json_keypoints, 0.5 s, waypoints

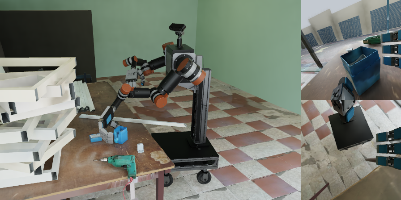R 412 -45 137, -35 -36 -87, -68 -54 50, 79, tips -101 -51 144, -124 -147 145, -98 -166 142, -69 -180 139. L 601 676 60, -83 49 -27, 48 87 12, 104, tips -103 48 144, -135 172 142, -105 186 141, -74 198 139. Base. Head 35 36. Camera 566 2254 856, -10 -93 -34, -99 11 0
{"right": {"points": [454.0, -2.6, 240.9, 445.5, -18.6, 112.3, 378.2, -72.3, 161.7], "thumb": [-100.9, -51.3, 143.8], "index": [-123.8, -146.8, 144.8], "middle": [-97.7, -165.5, 142.1], "ring": [-68.7, -179.8, 139.3]}, "left": {"points": [699.8, 616.4, 92.4, 630.3, 729.5, 67.7, 570.8, 621.7, 52.5], "thumb": [-103.1, 48.1, 143.8], "index": [-135.1, 171.6, 142.0], "middle": [-105.1, 186.0, 140.9], "ring": [-73.9, 197.9, 139.1]}, "base": [0.0, 0.0, 0.000], "head": [0.611, 0.627]}

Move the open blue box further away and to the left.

{"right": {"points": [454.0, -2.7, 241.0, 446.0, -18.2, 112.1, 377.7, -72.6, 162.2], "thumb": [-101.0, -51.8, 143.6], "index": [-123.5, -146.3, 144.8], "middle": [-97.3, -165.0, 142.1], "ring": [-68.3, -179.2, 139.3]}, "left": {"points": [698.4, 618.6, 88.1, 629.1, 732.1, 63.6, 569.3, 623.6, 48.3], "thumb": [-102.6, 48.3, 143.8], "index": [-134.7, 171.0, 142.2], "middle": [-105.0, 185.9, 141.0], "ring": [-73.5, 197.2, 139.2]}}
